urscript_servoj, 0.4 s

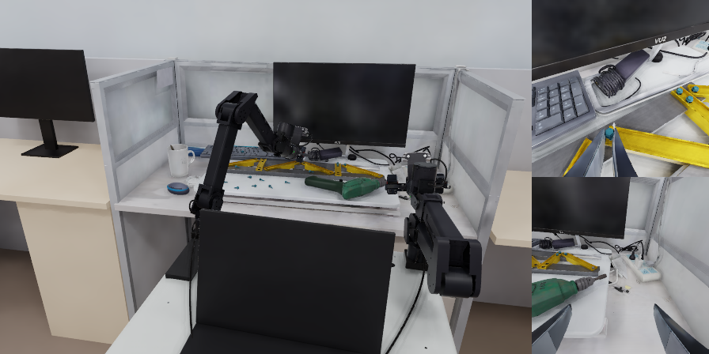R joints 6 2 2 -4 5 -6, 243 -293 111, 99 2 -11, 3 -99 11, 88. L joints -23 115 67 25 -1 1, 520 89 59, 84 -34 -42, -38 -92 0, 9. Camera -964 -97 593, 90 20 -39, 22 -98 1
servoj([0.1080, 0.0341, 0.0319, -0.0778, 0.0795, -0.1045]) # right
rq_move(0) # right
servoj([-0.3970, 1.9989, 1.1671, 0.4375, -0.0097, 0.0116]) # left
rq_move(229) # left

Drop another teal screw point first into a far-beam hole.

servoj([-0.3957, 2.0350, 1.2033, 0.4203, -0.0074, 0.0151]) # left
rq_move(255) # left
